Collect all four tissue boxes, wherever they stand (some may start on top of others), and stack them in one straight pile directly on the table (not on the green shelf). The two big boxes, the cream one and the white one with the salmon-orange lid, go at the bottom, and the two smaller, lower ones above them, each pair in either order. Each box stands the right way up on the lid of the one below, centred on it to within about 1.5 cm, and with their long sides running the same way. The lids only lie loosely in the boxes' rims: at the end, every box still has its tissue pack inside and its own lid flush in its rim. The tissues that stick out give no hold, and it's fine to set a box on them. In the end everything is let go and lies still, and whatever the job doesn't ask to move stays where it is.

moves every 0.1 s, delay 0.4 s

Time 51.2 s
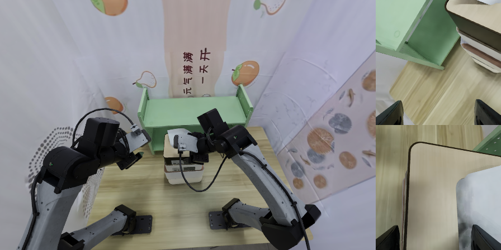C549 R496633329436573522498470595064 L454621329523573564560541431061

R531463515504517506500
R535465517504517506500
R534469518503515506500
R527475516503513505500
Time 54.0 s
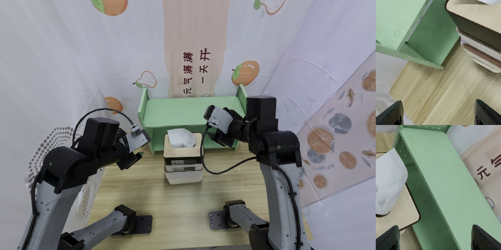C549 R519604340442550564542450576064 L454621329523573564560541431061

hold
hold
hold
hold
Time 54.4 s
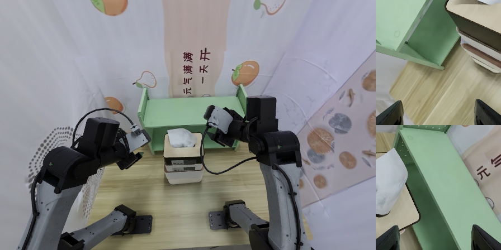C549 R519604340442550564542450576064 L454621329523573564560541431061

hold
hold
hold
hold
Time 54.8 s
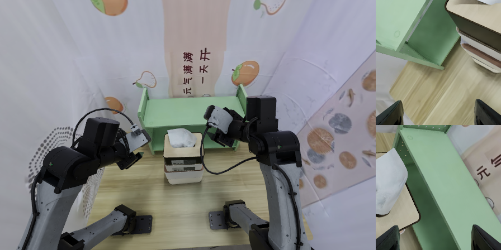C549 R519604340442550564542450576064 L454621329523573564560541431061

done
